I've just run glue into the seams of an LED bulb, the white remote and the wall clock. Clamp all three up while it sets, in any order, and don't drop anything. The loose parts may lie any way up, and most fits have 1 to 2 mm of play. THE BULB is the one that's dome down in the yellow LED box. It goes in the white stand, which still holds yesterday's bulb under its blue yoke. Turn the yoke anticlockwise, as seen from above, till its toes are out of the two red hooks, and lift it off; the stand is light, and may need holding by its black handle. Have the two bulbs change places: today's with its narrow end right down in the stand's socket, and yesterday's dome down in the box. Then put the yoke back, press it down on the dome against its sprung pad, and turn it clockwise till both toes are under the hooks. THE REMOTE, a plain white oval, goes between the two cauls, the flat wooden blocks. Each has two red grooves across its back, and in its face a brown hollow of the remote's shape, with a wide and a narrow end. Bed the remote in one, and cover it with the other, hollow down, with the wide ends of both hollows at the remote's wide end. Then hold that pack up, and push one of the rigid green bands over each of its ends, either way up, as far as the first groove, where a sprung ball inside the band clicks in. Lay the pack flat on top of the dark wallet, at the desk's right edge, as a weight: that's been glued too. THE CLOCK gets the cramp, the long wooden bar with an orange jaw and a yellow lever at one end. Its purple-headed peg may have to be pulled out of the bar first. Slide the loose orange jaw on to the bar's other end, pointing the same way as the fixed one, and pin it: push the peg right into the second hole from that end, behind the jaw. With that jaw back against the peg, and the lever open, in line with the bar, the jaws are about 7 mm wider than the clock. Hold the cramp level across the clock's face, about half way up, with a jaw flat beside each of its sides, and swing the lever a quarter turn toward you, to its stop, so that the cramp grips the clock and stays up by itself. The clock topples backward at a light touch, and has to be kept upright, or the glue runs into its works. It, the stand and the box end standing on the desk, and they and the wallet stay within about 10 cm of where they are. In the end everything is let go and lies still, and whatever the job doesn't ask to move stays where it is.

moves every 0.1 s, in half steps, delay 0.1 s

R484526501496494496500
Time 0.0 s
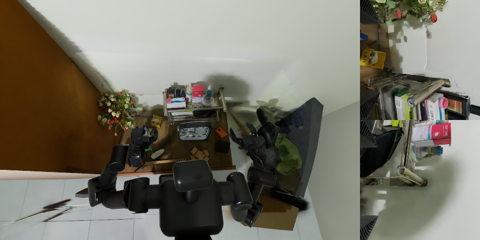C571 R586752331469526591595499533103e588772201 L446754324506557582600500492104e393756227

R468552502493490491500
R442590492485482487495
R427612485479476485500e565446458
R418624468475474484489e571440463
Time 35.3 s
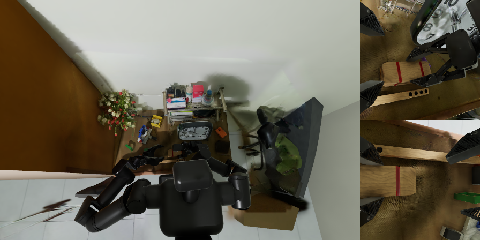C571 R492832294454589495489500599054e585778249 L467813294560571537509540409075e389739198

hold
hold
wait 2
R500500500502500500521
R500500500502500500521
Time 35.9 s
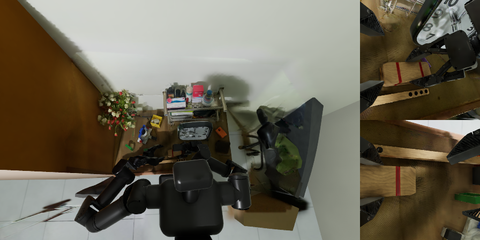C571 R492832294454589496489499599055e585779248 L467813294560571537509540409075e389739198

R500500500500498500518
R500502500500498500508
hold
hold
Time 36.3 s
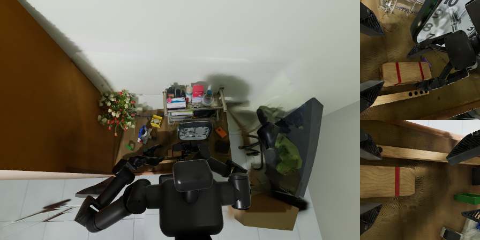C571 R491832294454589495489499599073e584778250 L467813294560571537509540409075e389739198

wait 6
R500506500501502486500
R500512500502502470500
R488512497502498466500
R488514501504498464500
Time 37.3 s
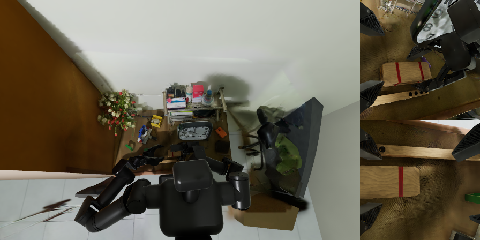C571 R492835294470595496491501600073e579778255 L467813294560571537509540409075e389739198

R490522503505498478500
R490528503505498492500
R500520500
R498504496
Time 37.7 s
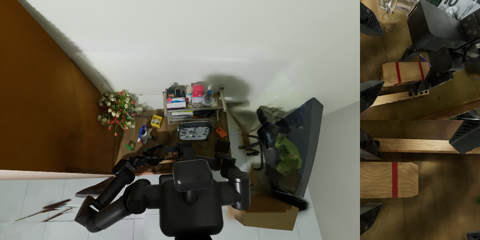C571 R491840294480598499490499600073e572777262 L467813294560571537509540409075e389739198

R498498500500500500460
R498498500500500500460
R498498500498500500460
R500500500500500500460
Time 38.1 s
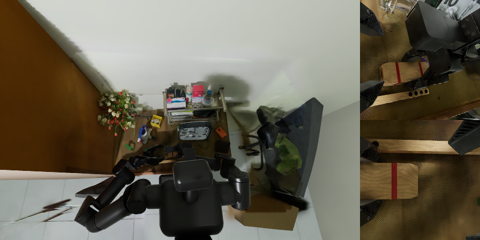C571 R491839294480598498490500600054e572777262 L467813294560571537509540409075e389739198

R500500500500500500460
R500500500500500500460
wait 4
R500484500 L495488492505496484500
R500468500 L489476485510490469500
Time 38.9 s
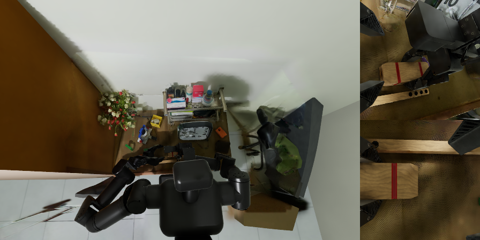C571 R492839294480598498490500600054e572776263 L468810294564567539510543410075e391739195

R496460502 L470476474509480453500
R496462504 L464470469512474441500
R498476502 L452476471510468439500
R498490502 L454478473510466437500e540532477
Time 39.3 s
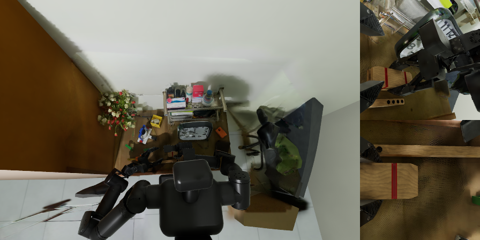C571 R491832294480598498490500600054e572775266 L463802289577532555542540419075e399741185

L453482481508464438500e541544489
L455486483506466440500
L455484489506462440500
L456488493504460440500
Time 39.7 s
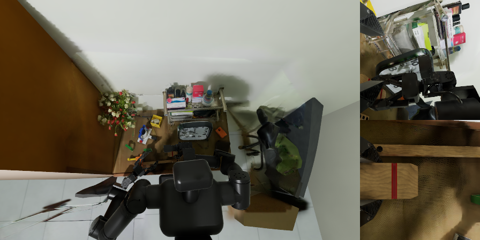C571 R491832294480598498490500600054e572775267 L452796286565495576575518437075e408750182

L456490493502460440500
L456492495502462440500
L458496497498460440500
L460496499496460442500
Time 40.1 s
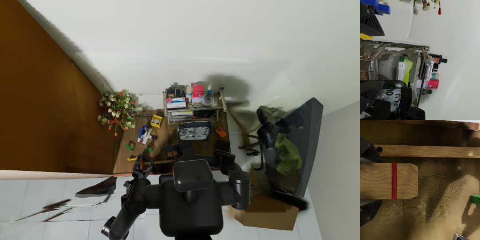C571 R491832294480598498490500600054e572775267 L441794285531472591591481463075e419757180

L458494499494460441500
L456498501492460441500
L456504503488460439500e550490465
L456506503486462439500e546484465
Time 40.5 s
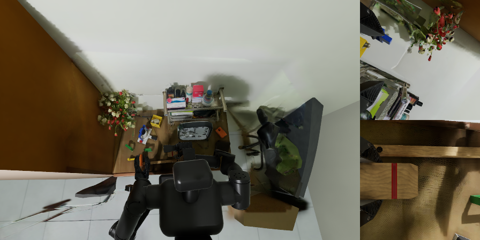C571 R491832294480598498490500600054e572775267 L430794286491474596581442492075e427758176

L452506503484462441500
L453508507482462443500
L457512509482464441500
L457514509480464441500
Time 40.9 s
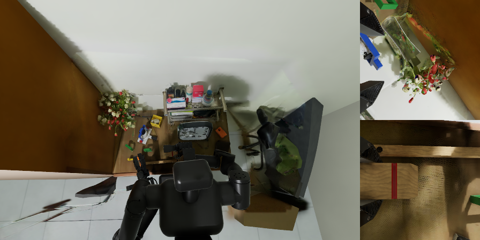C571 R491832294480598498490500600054e572775267 L420797288457498590547414521075e433755171

L459516513478466440500
L459516515478468440500e495506508
L459518519476470442500e489520519
L462516526478472444500
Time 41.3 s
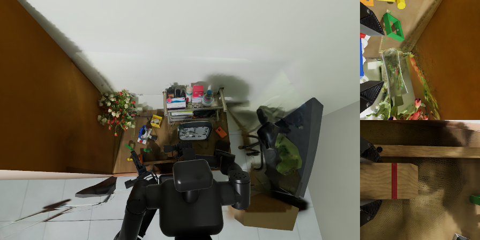C571 R491832294480598498490500600054e572775267 L411804290445539574498411546075e434756172

L464516530478472442500
L464518532476474442500
L463516538476476444500e466566592
L463518542476476444500e456564611
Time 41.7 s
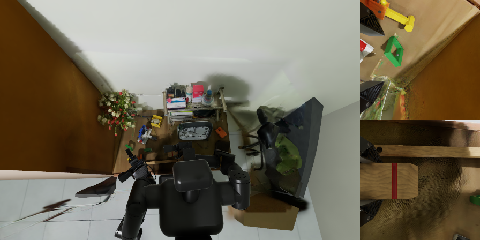C571 R491832294480598498490500600054e572775267 L406812292459576550452435559075e430765184

L463520548478478444500
L463524548476478444500
L465526544475480448500
L463522546475486454500
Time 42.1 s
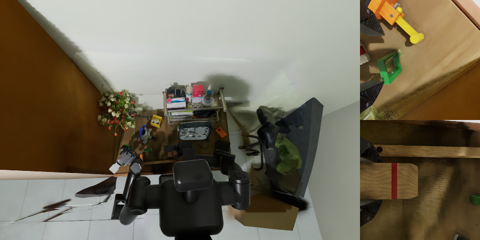C571 R491832294480598498490500600054e572775267 L403821299494596527422478558075e416770205

L466516534478492466500e414454580
L472510528486492477500
L485504517495494490500
L493500508
